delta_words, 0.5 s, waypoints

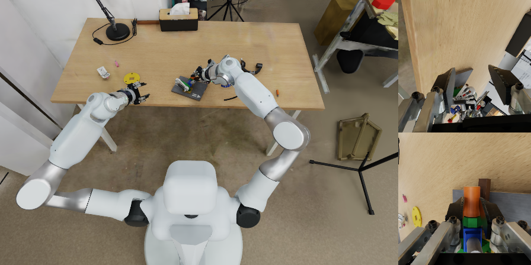R -24 831 776, -52 69 50, 66 70 -27, 20. L -243 799 668, 36 57 74, -25 -71 66, 43. Camera 877, 1 88 48, 100 -1 0

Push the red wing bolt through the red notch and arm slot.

R right 0 tipaway 0 close 12 L left 73 down 9 near 13 tipnear 6 ccw 26 tipright 22 open 1
